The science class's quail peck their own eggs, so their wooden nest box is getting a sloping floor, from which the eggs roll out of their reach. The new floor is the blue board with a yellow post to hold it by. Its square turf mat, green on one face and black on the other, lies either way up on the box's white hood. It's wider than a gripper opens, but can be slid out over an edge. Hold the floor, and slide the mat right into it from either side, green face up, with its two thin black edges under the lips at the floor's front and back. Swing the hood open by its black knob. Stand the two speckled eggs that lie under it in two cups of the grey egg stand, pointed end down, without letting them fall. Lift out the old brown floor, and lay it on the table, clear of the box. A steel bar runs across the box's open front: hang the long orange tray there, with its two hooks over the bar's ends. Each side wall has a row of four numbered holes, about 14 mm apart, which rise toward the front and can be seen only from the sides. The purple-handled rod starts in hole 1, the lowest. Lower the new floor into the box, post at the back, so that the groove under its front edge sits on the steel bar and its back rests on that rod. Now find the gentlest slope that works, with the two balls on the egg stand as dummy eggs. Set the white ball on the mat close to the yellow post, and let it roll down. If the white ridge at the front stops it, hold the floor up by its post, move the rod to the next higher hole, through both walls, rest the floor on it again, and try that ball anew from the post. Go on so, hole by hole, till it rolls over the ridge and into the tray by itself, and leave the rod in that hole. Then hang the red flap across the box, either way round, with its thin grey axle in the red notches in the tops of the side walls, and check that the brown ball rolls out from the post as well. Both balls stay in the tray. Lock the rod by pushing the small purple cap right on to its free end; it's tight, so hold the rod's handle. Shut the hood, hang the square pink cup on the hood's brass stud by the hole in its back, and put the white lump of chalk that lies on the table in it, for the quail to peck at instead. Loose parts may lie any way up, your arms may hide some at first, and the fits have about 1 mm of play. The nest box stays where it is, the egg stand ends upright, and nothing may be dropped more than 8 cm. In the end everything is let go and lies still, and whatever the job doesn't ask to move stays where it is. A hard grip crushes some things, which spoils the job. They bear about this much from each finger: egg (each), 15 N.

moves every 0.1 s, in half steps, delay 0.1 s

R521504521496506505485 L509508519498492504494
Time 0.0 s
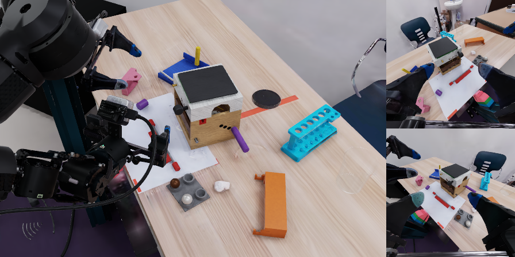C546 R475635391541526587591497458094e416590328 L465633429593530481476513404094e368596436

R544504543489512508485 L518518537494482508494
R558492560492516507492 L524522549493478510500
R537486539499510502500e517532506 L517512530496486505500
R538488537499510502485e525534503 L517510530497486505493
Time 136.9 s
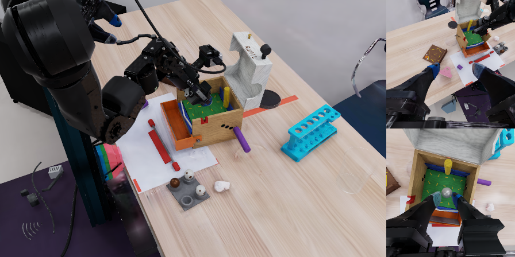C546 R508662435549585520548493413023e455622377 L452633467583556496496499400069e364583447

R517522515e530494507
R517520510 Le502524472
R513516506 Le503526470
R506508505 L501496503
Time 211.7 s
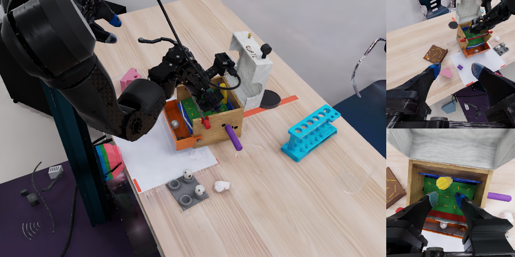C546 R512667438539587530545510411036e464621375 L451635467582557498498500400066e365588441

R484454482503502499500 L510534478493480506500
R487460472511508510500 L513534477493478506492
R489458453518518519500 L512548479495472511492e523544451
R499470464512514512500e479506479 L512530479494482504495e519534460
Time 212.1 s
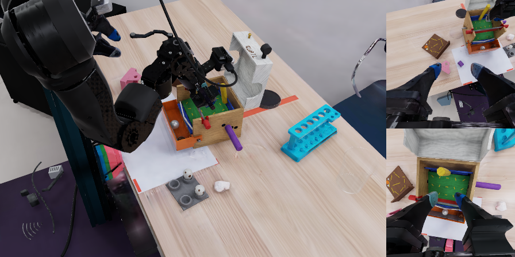C546 R509659432535588533541517410036e463622369 L452644464575565509514498401061e367593436

R496470467514512513500e475506486 L515530483494478504494
R487462457518516522500 L508552484495470511494
R496470465512514512500 L509538480493480506500
R496470465512514512500 L511538481493478506494
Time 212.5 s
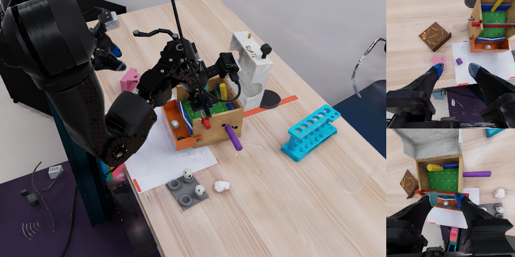C546 R508652424528588539528531409036e459623364 L453652460570569518529496404053e371600428

R487464457518518522500 L508552482494472513494
R500464449521524521500 L511564467489468515491e537536478
R502472459521526521500e473502492 L514562471491466514494e537536486
R502488468521526521500e471502502 L514562469492468512491
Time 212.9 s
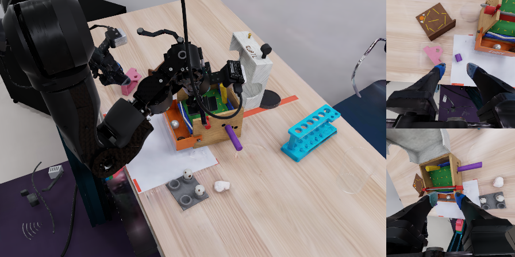C546 R507646416522586546512545411036e456623360 L453663457557577529548497412044e377605423

R504494478522526519500 L516564470492468512494
R505502480521528521500 L521560483493476510495e546538501
R508504484522528519500 L527556495496484505500e540538523
R509508485522528519500 L521530507
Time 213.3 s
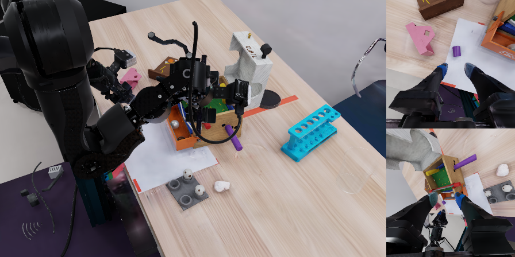C546 R508645411520581555489558419036e451623360 L455676452544583535565498424036e385612420

R509512486519528520500 L511508505
R511522490519530520500 L505498503
R511528494520530518500e482500509 Le497504521
R513544501520530518500e482498516 Le495504524
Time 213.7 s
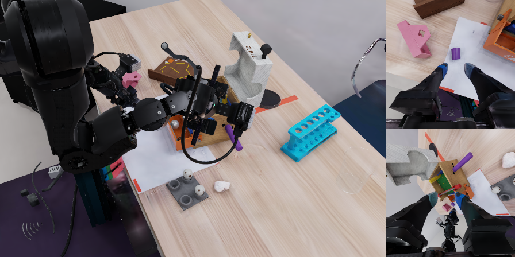C546 R511647408523574563467567433036e447623364 L457678452543583536566498425035e387614422

R515556505518532517500 L503498504
R516562512518532517500
R516564514518530517500
R511538510510518511500e502500505
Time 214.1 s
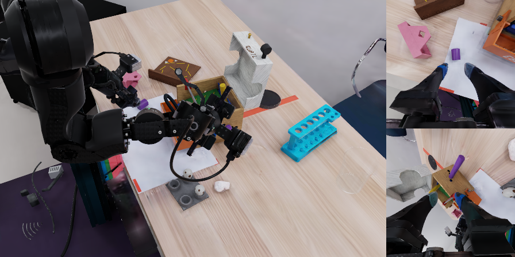C546 R514658409531569566447570452036e444623369 L457678453544582536566498425035e387614424

R510532511509516509500e506502496
R514536509510518507500
R508542511510518511500
R507522510508510506500
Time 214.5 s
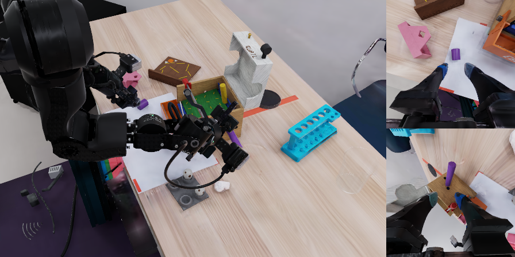C546 R516666410536566566437569465036e444623371 L457678453544582536566499425035e387615425

R509514513507506503500e510502489
R509516513505506503500e511502485
R506518511501504503500
R505514513503504504500
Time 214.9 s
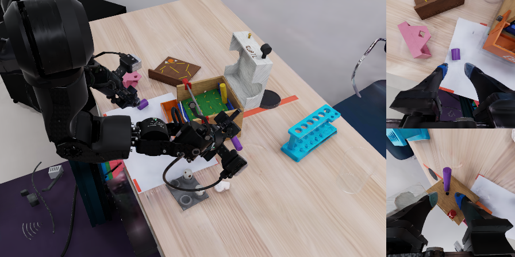C546 R518670411539564566433569472036e445623371 L457678453543582536566499425035e387615425

R507510512504504502500
R505510513505504503500
R506510511505504503500
R504508511
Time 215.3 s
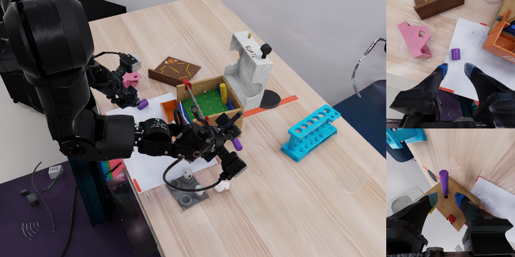C546 R519672412540564566432569475036e447623372 L457678453544582536566499425035e387615425

R503502508
R501500507
R502498505
R502498505
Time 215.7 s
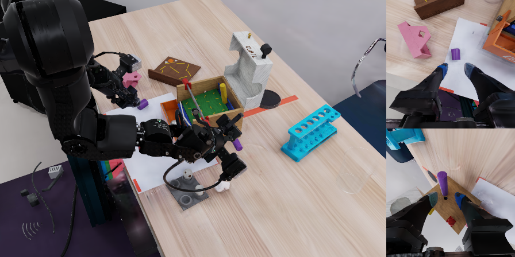C546 R519673413540563566431568476036e447623372 L457678453544582536566499425035e387615425

R502498505
R502498505
R500498504
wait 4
L506512505
L512520508
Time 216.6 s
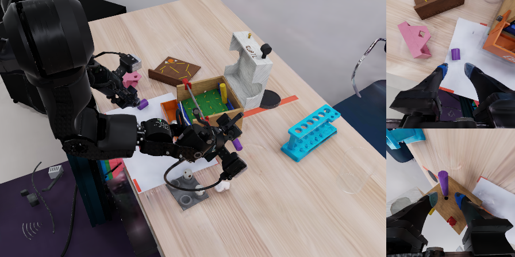C546 R519673413540563567431569476037e447623373 L458679453543582536566499425035e387615425

L514522509
L513516510
L510512507
L508510506
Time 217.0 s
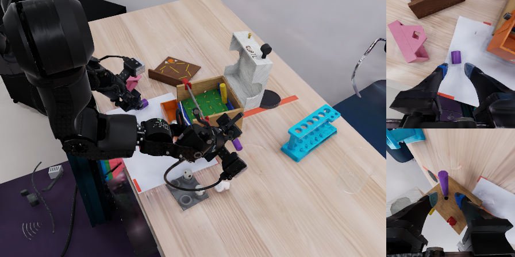C546 R519673413540563567431569476037e447623373 L459682454543582537566499424035e390617426

L509512504
L508512506e508508515
L508512506e508508515
L506506507500502500464
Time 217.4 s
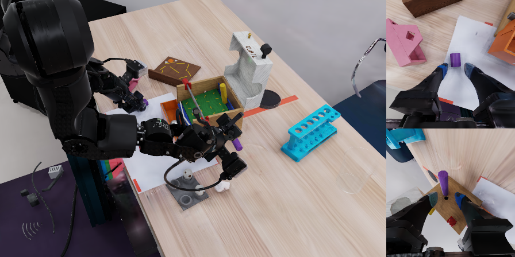C546 R519673413540563567431569476037e447623373 L461685455543583536566498425035e391618427

L503502504500500500464
L502500501500500500478
L500500500500500500478
L500500500500500500478
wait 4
R507504508 L504478502502504501490
R514510513 L508454502504508500490
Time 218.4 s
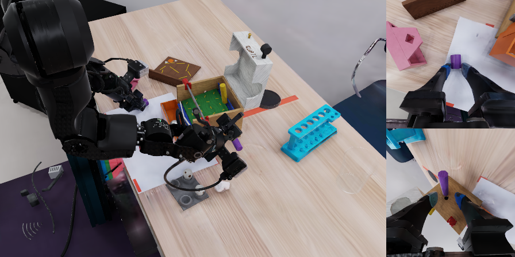C546 R520673413540563567431569476037e448623373 L461685456543583536566499424022e392618429

R517512517 L519452507511518494490
R515512516 L521470507516528494490
R509508509497500501463 L522482510520532496490
R503504504497500501463 L526484514520534494490
